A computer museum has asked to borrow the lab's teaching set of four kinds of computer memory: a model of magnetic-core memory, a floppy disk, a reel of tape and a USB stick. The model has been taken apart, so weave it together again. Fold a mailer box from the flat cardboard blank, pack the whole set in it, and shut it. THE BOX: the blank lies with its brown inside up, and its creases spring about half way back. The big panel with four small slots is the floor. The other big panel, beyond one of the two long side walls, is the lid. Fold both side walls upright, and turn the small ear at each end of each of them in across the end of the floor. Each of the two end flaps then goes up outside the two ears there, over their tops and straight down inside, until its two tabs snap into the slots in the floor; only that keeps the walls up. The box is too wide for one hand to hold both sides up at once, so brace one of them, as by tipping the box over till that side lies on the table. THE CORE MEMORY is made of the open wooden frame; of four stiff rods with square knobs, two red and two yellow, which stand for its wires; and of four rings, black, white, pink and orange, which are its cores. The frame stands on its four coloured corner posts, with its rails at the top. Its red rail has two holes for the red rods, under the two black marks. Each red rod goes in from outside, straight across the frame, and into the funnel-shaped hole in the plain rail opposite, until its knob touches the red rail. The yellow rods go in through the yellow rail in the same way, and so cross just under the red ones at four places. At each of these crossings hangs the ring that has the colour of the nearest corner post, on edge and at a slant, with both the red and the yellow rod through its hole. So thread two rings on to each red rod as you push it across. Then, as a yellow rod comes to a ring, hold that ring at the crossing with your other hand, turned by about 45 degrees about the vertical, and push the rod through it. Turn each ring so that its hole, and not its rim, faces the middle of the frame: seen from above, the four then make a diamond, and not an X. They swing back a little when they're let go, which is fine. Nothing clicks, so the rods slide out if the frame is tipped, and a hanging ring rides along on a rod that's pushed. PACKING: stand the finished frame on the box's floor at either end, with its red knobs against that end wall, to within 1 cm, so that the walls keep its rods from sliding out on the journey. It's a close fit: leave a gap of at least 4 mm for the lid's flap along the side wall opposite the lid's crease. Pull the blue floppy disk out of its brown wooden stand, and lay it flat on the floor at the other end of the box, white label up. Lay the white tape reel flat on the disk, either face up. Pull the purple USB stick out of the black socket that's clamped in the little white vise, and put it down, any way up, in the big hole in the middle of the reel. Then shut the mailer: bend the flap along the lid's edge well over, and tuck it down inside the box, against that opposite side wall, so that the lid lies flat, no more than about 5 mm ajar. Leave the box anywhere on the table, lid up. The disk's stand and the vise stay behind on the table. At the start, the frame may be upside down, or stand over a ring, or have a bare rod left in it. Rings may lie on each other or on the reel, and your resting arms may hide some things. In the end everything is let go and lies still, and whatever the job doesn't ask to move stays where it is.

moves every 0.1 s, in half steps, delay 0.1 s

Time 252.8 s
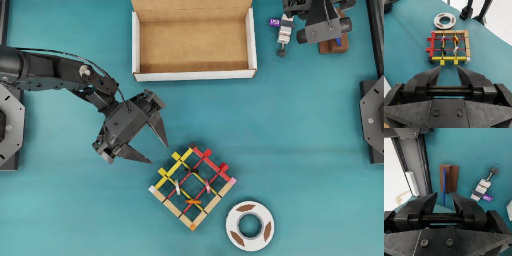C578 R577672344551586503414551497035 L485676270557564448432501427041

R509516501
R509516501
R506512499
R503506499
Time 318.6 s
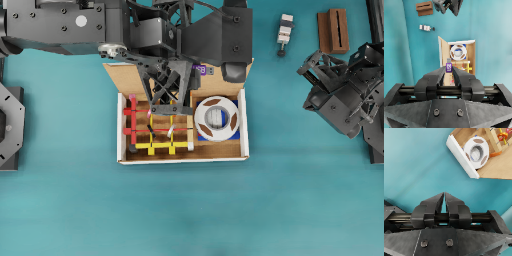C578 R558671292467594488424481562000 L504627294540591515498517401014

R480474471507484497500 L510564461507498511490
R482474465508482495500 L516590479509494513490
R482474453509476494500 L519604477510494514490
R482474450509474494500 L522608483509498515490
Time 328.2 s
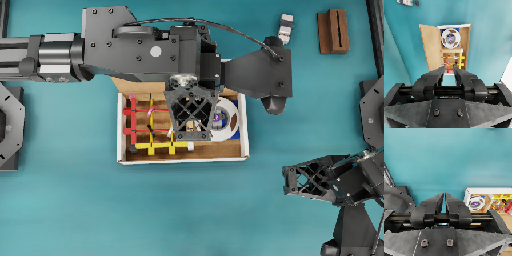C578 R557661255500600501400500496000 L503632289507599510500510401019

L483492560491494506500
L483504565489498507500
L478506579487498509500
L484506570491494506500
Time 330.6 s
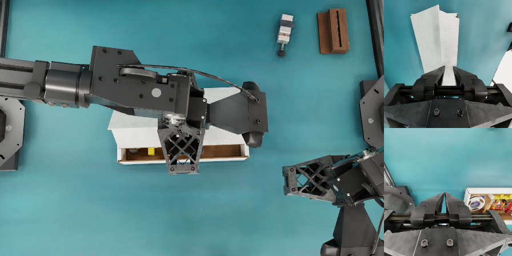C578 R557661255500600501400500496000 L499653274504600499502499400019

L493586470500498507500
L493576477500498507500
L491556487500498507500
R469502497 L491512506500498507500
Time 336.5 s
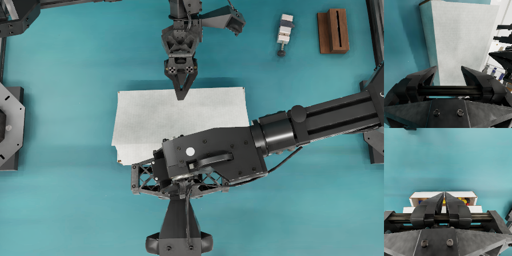C578 R497663253499599490400499496000 L497672302502571430502430429063

R506516506490500496500 L500528488
R506516506489500498500 L500518488
R507518507488500497500 L501508491
R506516506488500497500 L502502494
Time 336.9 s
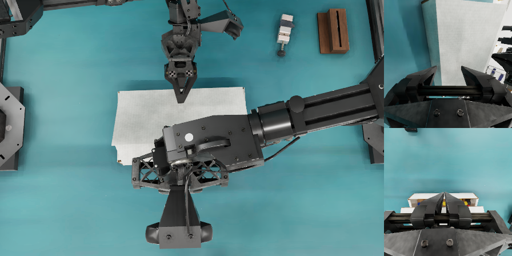C578 R497665254499599483400499496000 L497675301503571430503430429063

R507514507488502497500 L501504491
R508514514485502498500 L503502492
R505514522481500497500 L500504493
R504522527486500496500 L502502494
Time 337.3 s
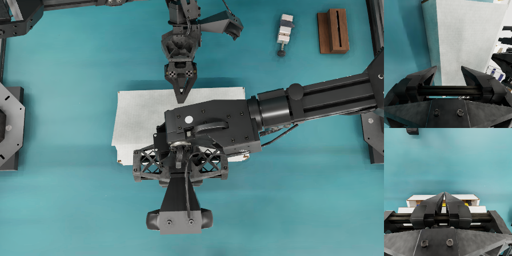C578 R497666256500597475400498496000 L497676301503571430503430429063

R506528525493502496500 L500500496
R508538517505502496500
R508546514514500497500
R509548520522500495500
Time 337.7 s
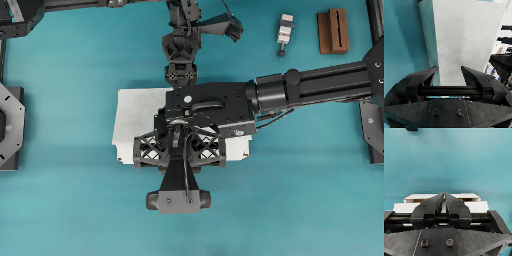C578 R496668259499596472400498496000 L497676301503571429502429429063

R507546526524502496500
R509546527520502494500
R508546531521502492500
R508544529523502493500
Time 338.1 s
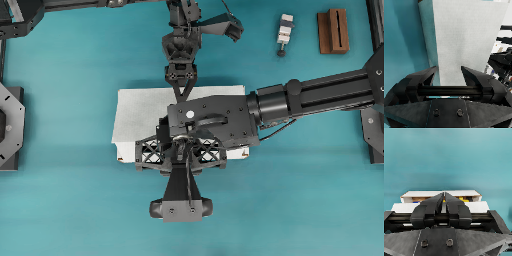C578 R496670262497598482400496496000 L497676301503571429502429429063

R509546527524502492500
R509542523523502493500
R509540520519502493500
R508536517528500494500
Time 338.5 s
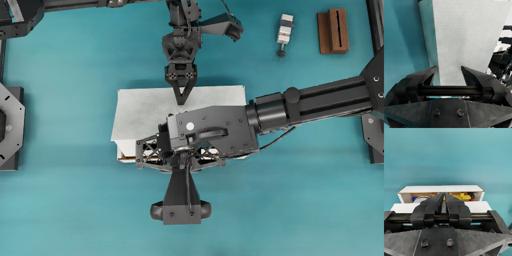C578 R496673265497600494400497496000 L497676301503571429502429429063

R509536520539502494500
R509530515546500494500
R504522512548500495500
R504520509534500495500
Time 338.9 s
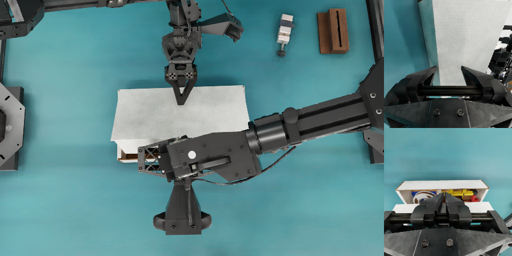C578 R497675267497599516400498496000 L497676301503571429502429429063

R503520507518500495500
R502520504508500495500
R500518504
R501518503
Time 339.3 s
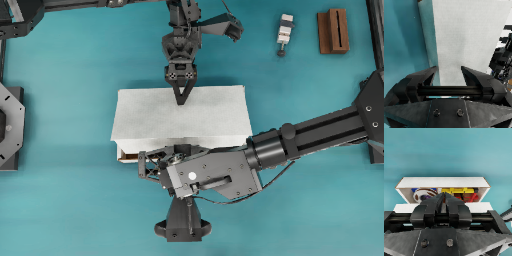C578 R497675268498597525400499496000 L497676301503571429502429429063

R502520504
R501514503
R502508501
R502506501
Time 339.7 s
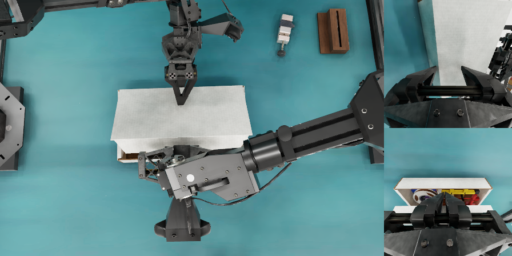C578 R497677268499596527400500496000 L497676301503571429502429429063

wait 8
R499502502
R499504502
R500504500
L501502498503500499500
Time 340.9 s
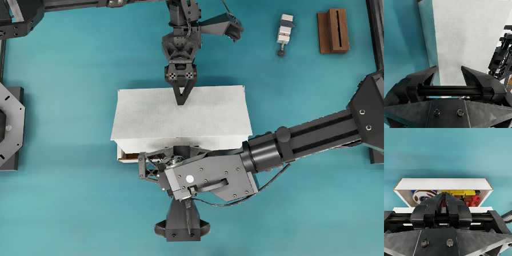C578 R497678268499596527400500496000 L497676301503571429502429429063

L501508498509500501500
L500510500512500500500
L498508499513500501500
L496506500513500501500
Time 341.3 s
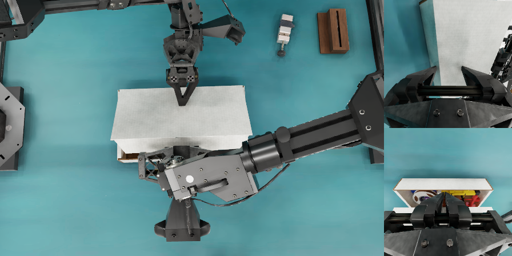C578 R497678268499596527400500496000 L498677301503574433502433426063

L494508498513500501500
L495512497512500503500
L493514496512500503500
L494518494511500505500
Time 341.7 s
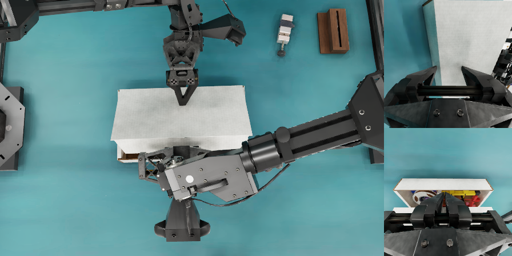C578 R497678268499596527400500496000 L498677301504578438501438422063

L494520491511500505500
R500500500 L495522490511500505500
R501500498 L492520490511502505500
L493518493507500504500
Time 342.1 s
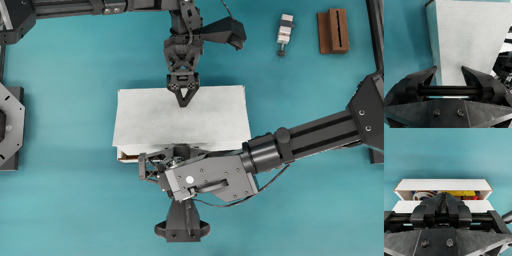C578 R497678268499596527400500496000 L498678301504582442502442418063

L493514493
L492510495
L492508497
L492508497
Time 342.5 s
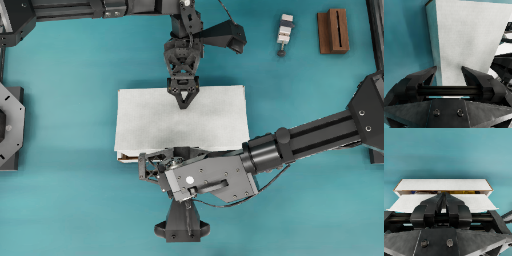C578 R497678268499596527400500496000 L498679301503583445502445417063

L492508497
L495506497
L497504498
L497502498
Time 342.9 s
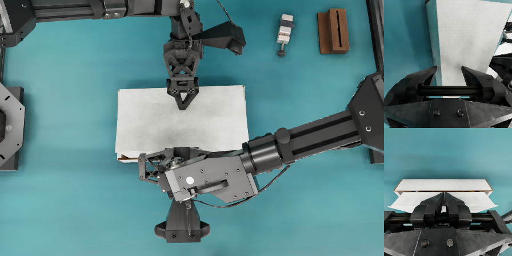C578 R497678268499596527400500496000 L498680300503583445503445417063

hold
hold
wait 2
R500500500500500500540 L500502500503500499500
R498498499499500502540 L501506498507500500500
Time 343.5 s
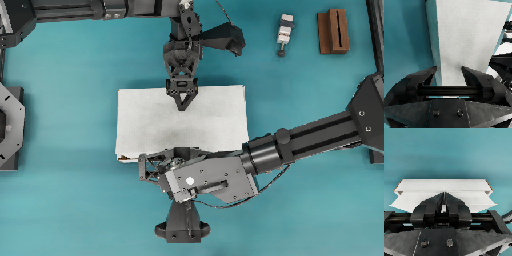C578 R497678268499596527400500496005 L497680300502584445503445417063

R500500500500500500540 L501508498510500499500
R500500500500500500534 L503506499510500499500
R500496493500500500521 L503506499510500499500
R500494486499500502509 L502506501510500499500
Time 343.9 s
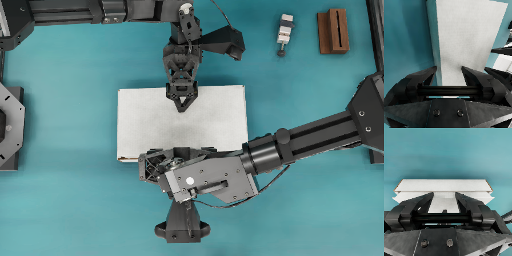C578 R498678268499596527400501496059 L497682300502586450503450414063

R500490478 L501504498
R497486475
R495462478
R497442482
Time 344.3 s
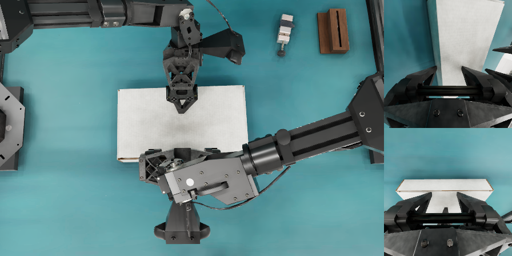C578 R498677267500596527400501498063 L497683300502588453502453412063

R496436495
R496432502
R493446526497498505500
R492464547497500505500
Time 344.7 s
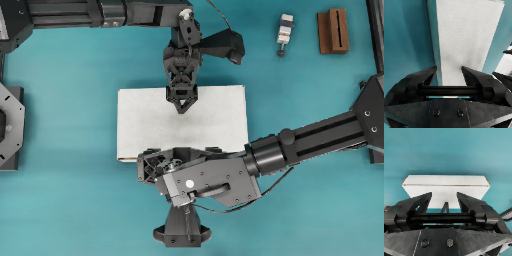C578 R498671267502596528400503497063 L497683300502588453502453412063

R493492545
R496512533 L501498503
R500528512 L500498504
R500536500 L501498506
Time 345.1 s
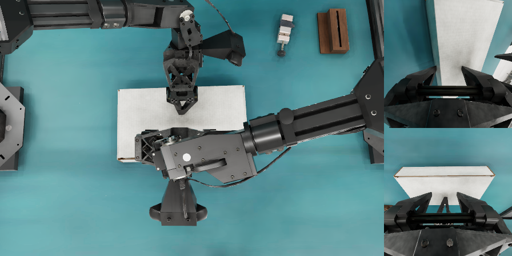C578 R497672275501596527400502499063 L497683299501588453502453412063

R500538496 L500498504
R501538498
R502536497
R502532497
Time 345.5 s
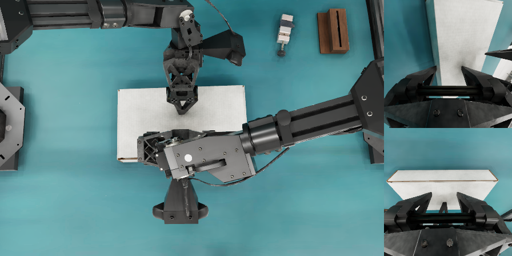C578 R497677275499596527400500497063 L497683299502588453502453412063

R502520497 L499482509
R503512495 L499462516
R505466484 L497442531
R505424470 L495428544506498499500
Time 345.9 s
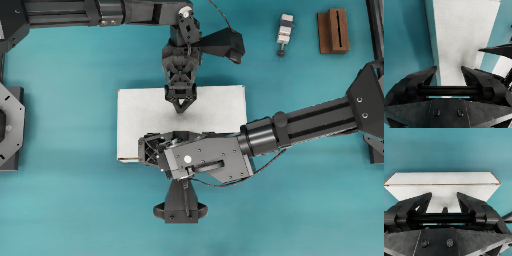C578 R497680275500596527400501497063 L496679300501588452502452412063

R501400434 L470420540523498498500
R498392402498496506500 L446418532537500498500
R499422416497494508500 L447434516536502499500
R500456448497494505500 L459462505526502500500
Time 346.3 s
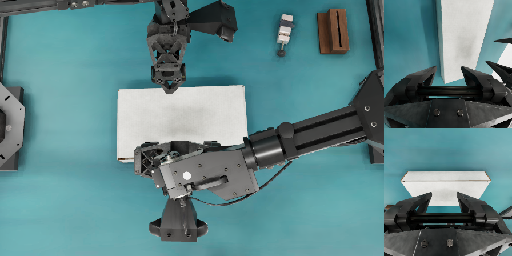C578 R498668267502596528400503498063 L490665307502594465503465407063

R497474479 L472480499518502502500
R494478494 L478488500512502503500
R493482496 L483492501511502502500
R493482496 L486492500511500502500
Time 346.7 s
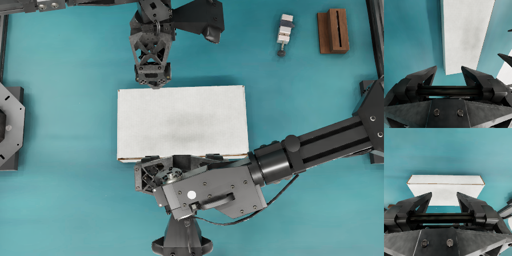C578 R498666263501596528400502496063 L485660307502597475503475403063

R495486497 L488494500508500503500
R498488496 L488494500508502503500
R499492497 L488496500508502503500
R498492499 L490498501506500502500
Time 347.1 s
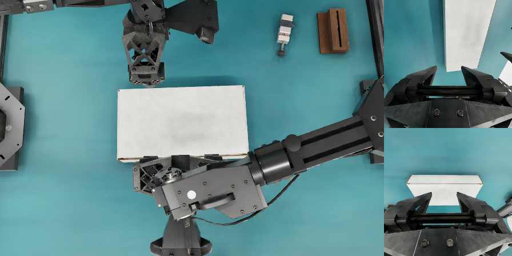C578 R498664263500596527400501496063 L483658308502598480503480402063

L495502497
L500506500
L501508498
L501508498
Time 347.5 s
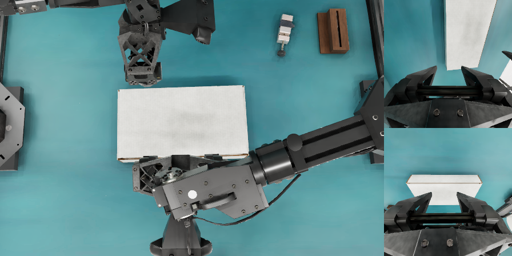C578 R497664263500596527400501496063 L482657308503598481503481402063

L501508498
L501508498
L501508498
L500506500
L500506500
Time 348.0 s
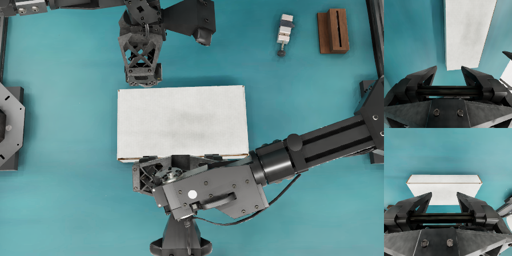C578 R497664263500596527400501496063 L482657308502598482503482402063

hold
hold
hold
hold
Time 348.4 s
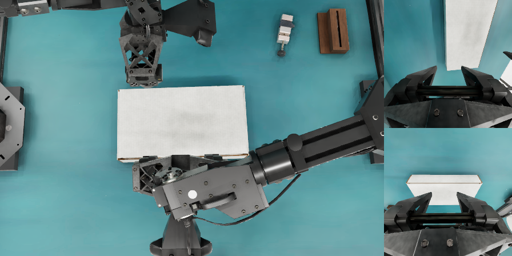C578 R497664263500596527400500496063 L482658307502598482503482402063

hold
hold
hold
hold
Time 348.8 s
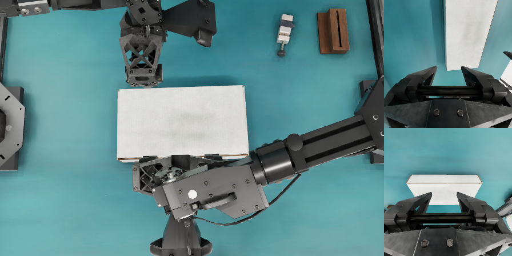C578 R497664263499596527400500496063 L482658307502598482503482402063

hold
hold
hold
hold
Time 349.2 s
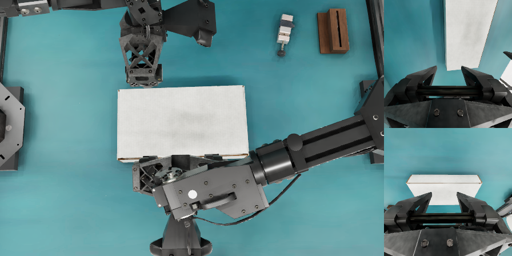C578 R497664263499596527400500496063 L482658307502598482503482402063

hold
hold
hold
hold
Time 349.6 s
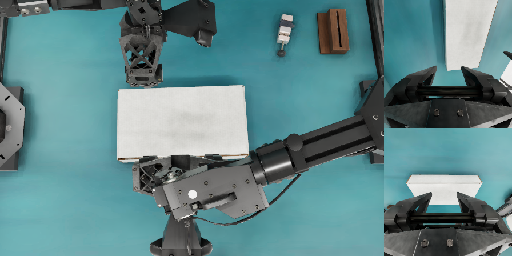C578 R497664263499596527400500496063 L482658307502598482503482402063

done
